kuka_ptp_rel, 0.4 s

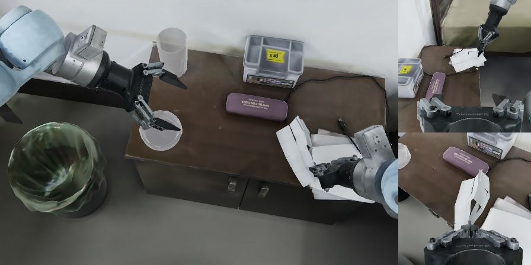R joints 43 27 -98 116 101 -31 16, 444 -167 524, 32 34 -88, 59 -80 -9, 3. L joints -9 -28 43 -92 -46 15 60, 474 114 641, 5 -79 -62, -100 -5 -1, 88. Camera 114 11 1384, 39 7 -92, 19 -98 0

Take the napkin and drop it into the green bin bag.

R: PTP_REL {A1 3.04, A2 2.49, A3 -3.13, A4 -4.42, A5 -15.08, A6 3.68, A7 -19.44}
R: GRIP(0.0)
L: PTP_REL {A1 -0.75, A2 -1.26, A3 0.07, A4 -0.92, A5 0.29, A6 0.90, A7 0.50}
L: GRIP(87.9)
